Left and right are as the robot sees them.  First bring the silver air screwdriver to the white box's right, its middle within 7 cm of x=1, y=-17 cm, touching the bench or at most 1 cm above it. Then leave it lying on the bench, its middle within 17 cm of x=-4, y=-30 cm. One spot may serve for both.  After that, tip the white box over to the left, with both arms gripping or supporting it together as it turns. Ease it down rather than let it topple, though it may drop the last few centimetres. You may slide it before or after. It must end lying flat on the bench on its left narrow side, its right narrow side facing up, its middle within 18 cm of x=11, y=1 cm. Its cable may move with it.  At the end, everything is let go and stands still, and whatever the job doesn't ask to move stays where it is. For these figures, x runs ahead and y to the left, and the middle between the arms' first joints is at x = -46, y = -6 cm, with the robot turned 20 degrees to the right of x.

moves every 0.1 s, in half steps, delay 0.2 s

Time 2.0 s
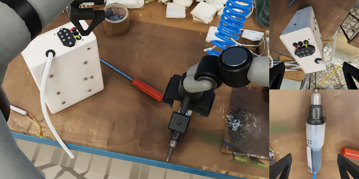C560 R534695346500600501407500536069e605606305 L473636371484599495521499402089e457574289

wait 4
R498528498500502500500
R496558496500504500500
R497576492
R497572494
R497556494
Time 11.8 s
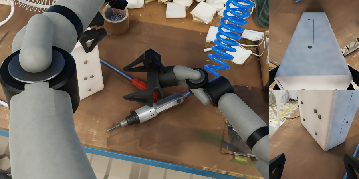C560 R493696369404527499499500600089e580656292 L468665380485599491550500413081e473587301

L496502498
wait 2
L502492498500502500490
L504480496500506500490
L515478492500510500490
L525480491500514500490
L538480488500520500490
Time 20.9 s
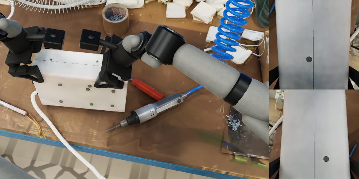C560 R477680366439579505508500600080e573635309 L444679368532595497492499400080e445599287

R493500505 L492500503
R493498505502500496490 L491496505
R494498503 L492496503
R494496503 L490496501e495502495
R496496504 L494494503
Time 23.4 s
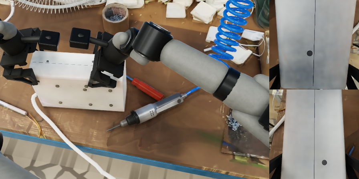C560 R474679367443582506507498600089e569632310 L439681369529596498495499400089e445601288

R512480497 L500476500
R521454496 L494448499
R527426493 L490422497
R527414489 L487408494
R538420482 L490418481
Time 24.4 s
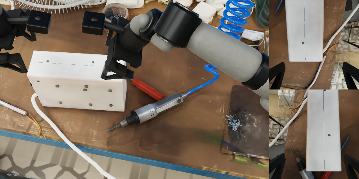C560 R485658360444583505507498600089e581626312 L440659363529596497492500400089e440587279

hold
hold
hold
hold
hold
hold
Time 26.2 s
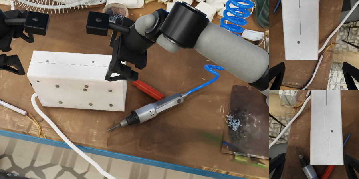C560 R486657358444583505507498600089e583625311 L440658361529596497493499400089e438585276

done
